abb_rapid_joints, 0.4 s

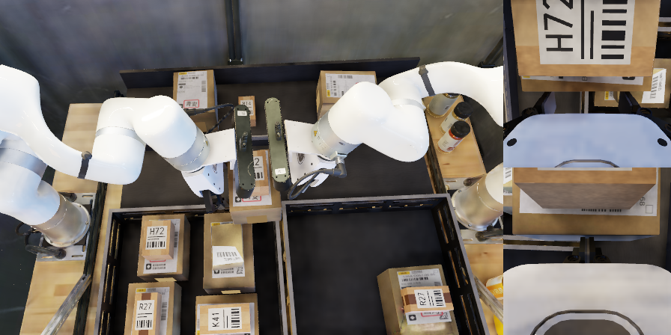R joints 145 8 -147 49 8 33 -9, 10 -26 233, -2 38 -92, 100 4 -1, 0. L joints -10 -21 10 38 5 41 -5, 3 114 222, 1 -26 -97, -100 -3 0, 82. Camera -321 50 988, 43 0 -90, -4 -100 -2
T_ROB_R: MoveAbsJ [144.6,7.7,-147.2,49.0,7.9,32.9,-9.0], vmax, fine, tool0;
T_ROB_R: g_MoveTo 0.0;
T_ROB_L: MoveAbsJ [-10.5,-20.6,9.7,38.0,5.3,41.2,-5.3], vmax, fine, tool0;
T_ROB_L: g_MoveTo 82.2;

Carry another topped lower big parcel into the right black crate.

T_ROB_R: MoveAbsJ [149.0,18.8,-145.0,42.6,13.0,38.0,-5.7], vmax, fine, tool0;
T_ROB_L: MoveAbsJ [-12.8,-10.3,5.3,46.5,5.8,36.1,-11.8], vmax, fine, tool0;
T_ROB_L: g_MoveTo 81.7;
